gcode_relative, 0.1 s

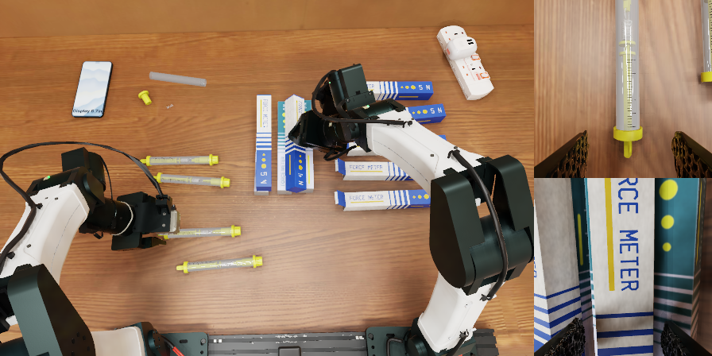R 420 -50 60, 25 50 -83, -3 -85 -53, 46. L 230 246 59, 0 -42 -91, -100 0 0, 50. Camera 68 26 801, 34 0 -94, -3 -100 -1

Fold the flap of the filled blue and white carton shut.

T1 G91 G1 X0.8 Y1.2 Z-2.1 A0.1 B-0.4 C-0.1 S45.5
T2 G91 G1 X0.0 Y0.0 Z0.0 A0.0 B0.0 C0.0 S50.0
